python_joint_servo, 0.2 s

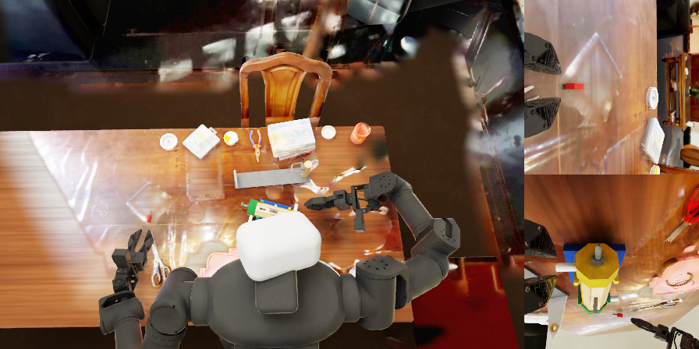R joints -33 -56 52 -75 70 -67 -18, 329 -162 79, -1 88 -48, 14 48 87, 21. L joints 52 20 31 -102 29 -4 -26, 245 497 44, 87 -4 -49, -5 -100 -1, 27. Camera 28 25 1325, 33 0 -94, -2 -100 0
right.servo_j([-0.580, -0.974, 0.911, -1.313, 1.214, -1.169, -0.316])
right.gripper.move(0.021)
left.servo_j([0.913, 0.347, 0.548, -1.774, 0.498, -0.062, -0.447])
left.gripper.move(0.027)

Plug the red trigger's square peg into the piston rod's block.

right.gripper.move(0.022)
left.servo_j([0.862, 0.362, 0.523, -1.745, 0.486, -0.049, -0.432])
left.gripper.move(0.028)
